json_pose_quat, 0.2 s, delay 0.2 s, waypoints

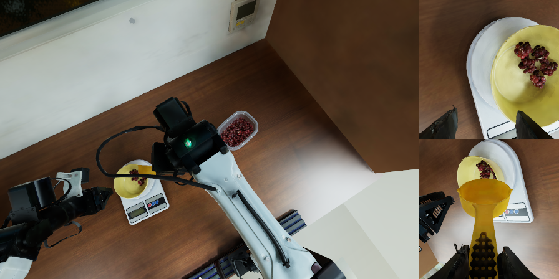R 360 -112 247, 17 56 -81, -37 -73 -58, 18. L 402 105 131, 26 -33 -91, -30 -92 25, 48. Camera 232 -195 737, 26 -14 -96, -48 -88 0
{"right": {"position": [0.360, -0.112, 0.247], "rotation": [0.305, -0.929, 0.206, -0.022], "gripper": 0.018}, "left": {"position": [0.402, 0.105, 0.131], "rotation": [0.149, 0.967, -0.134, 0.156], "gripper": 0.048}}

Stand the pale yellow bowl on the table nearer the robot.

{"right": {"position": [0.360, -0.103, 0.242], "rotation": [0.302, -0.939, 0.145, -0.080], "gripper": 0.000}, "left": {"position": [0.417, 0.090, 0.099], "rotation": [0.147, 0.968, -0.133, 0.155]}}
